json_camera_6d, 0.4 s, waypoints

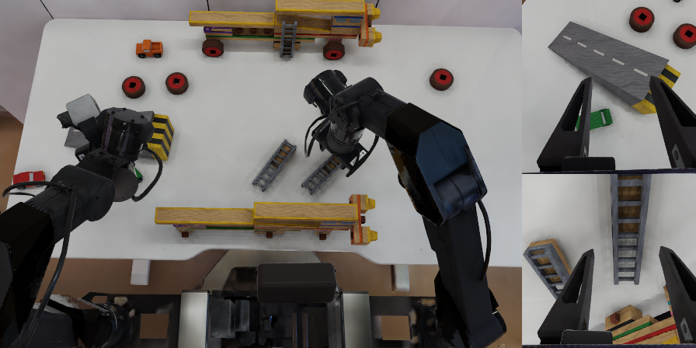R 151 -36 945, -1 31 95, 71 68 -21, 53. L -273 -73 817, -34 -44 83, 88 -46 11, 47. Camera 954, 0 -32 -95
{"right": {"position": [0.151, -0.036, 0.945], "rotation": [0.708, -0.668, 0.230, 0.706, 0.676, -0.211], "gripper": 0.053}, "left": {"position": [-0.273, -0.073, 0.817], "rotation": [-0.336, -0.767, -0.546, 0.880, -0.463, 0.108], "gripper": 0.047}}

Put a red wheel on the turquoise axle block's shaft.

{"right": {"position": [0.153, -0.017, 0.995], "rotation": [0.709, -0.667, 0.230, 0.705, 0.671, -0.228], "gripper": 0.054}, "left": {"position": [-0.273, -0.073, 0.817], "rotation": [-0.336, -0.767, -0.546, 0.880, -0.462, 0.109], "gripper": 0.047}}
